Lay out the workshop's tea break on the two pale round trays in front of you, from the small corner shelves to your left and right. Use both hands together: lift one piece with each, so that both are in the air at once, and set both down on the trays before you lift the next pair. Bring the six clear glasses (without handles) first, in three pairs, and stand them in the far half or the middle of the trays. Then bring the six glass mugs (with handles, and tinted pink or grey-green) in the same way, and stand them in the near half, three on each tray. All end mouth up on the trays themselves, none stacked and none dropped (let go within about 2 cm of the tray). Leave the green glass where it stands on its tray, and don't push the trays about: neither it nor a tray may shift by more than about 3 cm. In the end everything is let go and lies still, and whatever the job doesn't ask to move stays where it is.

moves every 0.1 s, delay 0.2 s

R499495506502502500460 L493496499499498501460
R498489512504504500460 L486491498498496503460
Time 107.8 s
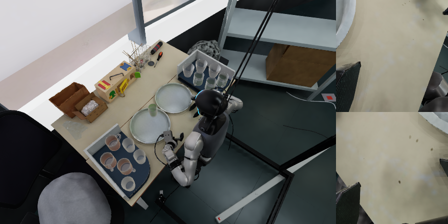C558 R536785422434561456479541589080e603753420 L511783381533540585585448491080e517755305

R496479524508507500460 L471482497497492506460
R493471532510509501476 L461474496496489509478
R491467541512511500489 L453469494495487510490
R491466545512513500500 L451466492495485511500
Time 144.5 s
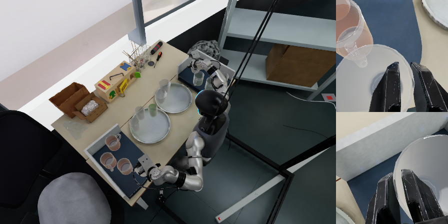C558 R536752506473565571583478551008e576728443 L465751327453566559579502561011e525733295

R484499488499493501493 L505507526501504500491
R484499488499493501493 L502508526501504500491
R482501484499491501493 L500508530502504501491
R478500481499489501493 L500508539502507502491
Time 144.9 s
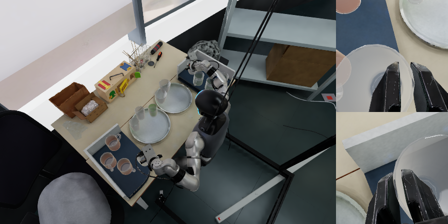C558 R531752502467565569579478558008e576728443 L466752338455563563583504556011e522736296

R484500485499492501493 L501509525501504500491
R485500485499492501493 L501509526500504499491
R483501483499491501493 L499509531501504500491
R481501479499490501493 L499509540502506501491
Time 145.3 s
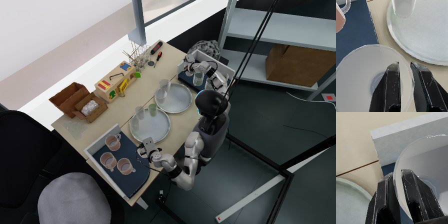C558 R525752497460565565572478566008e576729443 L465753350457559568586506550011e514739298

R485501484499492501493 L500510526501504499491
R486502483499492501493 L501511526500503498491
R484502482499492501493 L500509532500503499491
R481502477499490502493 L501508540501505500491
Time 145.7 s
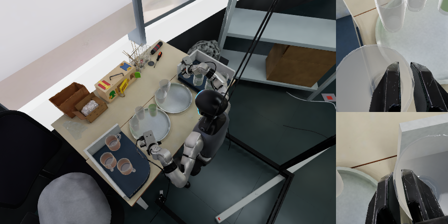C558 R520753492454565560565478573008e576729443 L465755362460557572589507544011e507741302

R486501483499492502493 L501510526500503498491
R487501483499493502493 L501510527500502498491
R484501482499492502493 L501508532499502498491
R482502478499490502493 L502507541500503498491e474483520
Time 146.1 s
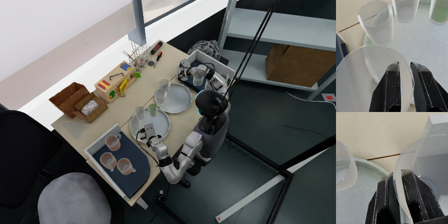C558 R516754486449566556558478578008e576730443 L465756372463556574591507540011e500740306

R487501484499493502493 L503510527499501497491e484487513
R488504485499494502493 L503511526498500496491
R488506484499494502493 L503509532498501497491
R487508482499493502493 L503508540498502498491
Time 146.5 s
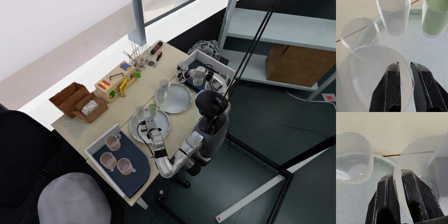C558 R511755480444565551551479584008e575732443 L466758385467557575593507536011e492736314

R490504488500495502493 L503514525496500497491
R491507490500496502493 L504518523493500497491
R492511491500496501493 L502516527493500498491
R493511492499496501493 L503510530495501499491
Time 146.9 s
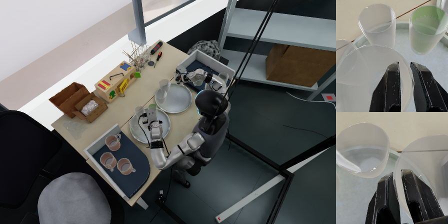C558 R508758476440565547545479587008e575734442 L467759397469559574594506535010e485737324

R495515496 L501516521494499499491
R497520499e501517496 L500518517494499500491
R497515499e500515497 L500511513497500501491
R497506501501501503493 L497510507499500503491
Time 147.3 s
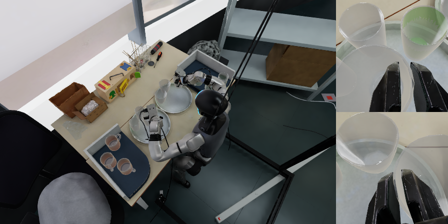C558 R507766473439567543542480589008e575737442 L470765406473564572594503533010e482740333

R498501504502501503493 L496511503500500503491
R498504501 L498511504501501503491
R497504500 L499507505502501503491
R498504499 L499504506502501503491
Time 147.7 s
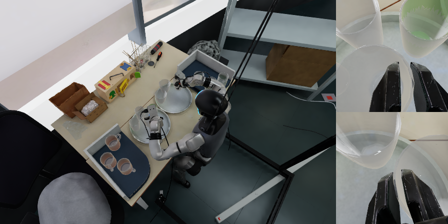C558 R507769474439566544542480588008e575740441 L469771406472566569594504534010e483743335

R498502500 L501500506502502503491
R499502501 L500499506502502503491
R498502500 L500501505501501503491
R498503500 L500502505
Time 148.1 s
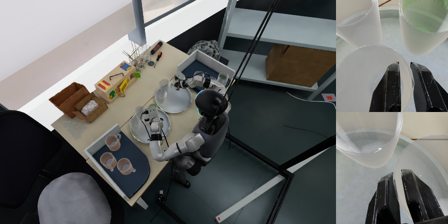C558 R507771473439565544542479588008e575741441 L469773406471566570594504534010e484745334

R499503500 L500503505
L501503504
L502502503
L502502502
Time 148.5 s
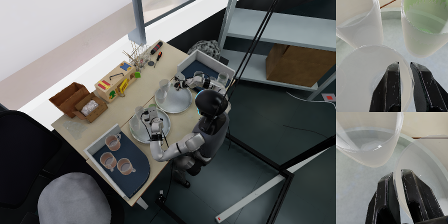C558 R507772473439565544542479588008e575742441 L468774407469564571593506536010e484745334

L503502502
L503502502
L502502502
L502502501
L502502501
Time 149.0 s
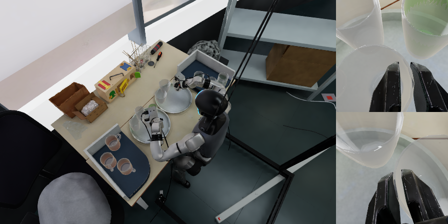C558 R507772473438565544542480588008e575742440 L468774407469564571593506536010e484746335

L502502501
R500500500500500500514 L501502500499502500514
R500500500500500500512 L501502500499502500512
R500494500500500500508 L500492500499501500509
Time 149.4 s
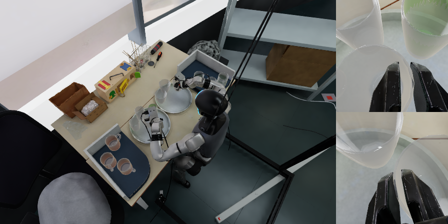C558 R507772473438565544542480588009e575742440 L468774407469564571593506535011e484745335

R501488499 L499481500
R501479499 L498471499
R501473498 L495466498501498500500
R507475497498500502500 L485470490501494500500
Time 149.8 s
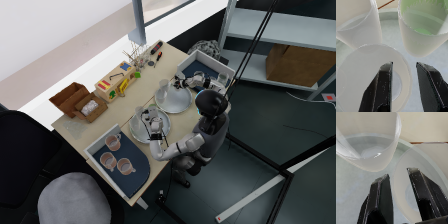C558 R506767474438564545543480588019e576740441 L468770407471565570594506534021e483743335

R513479497497501504500 L477475483501491499500
R512485497498501504500 L477482484501492500500
R515485496497501506505 L477484484502491500500
R521486497497501508505 L473485480502490500500
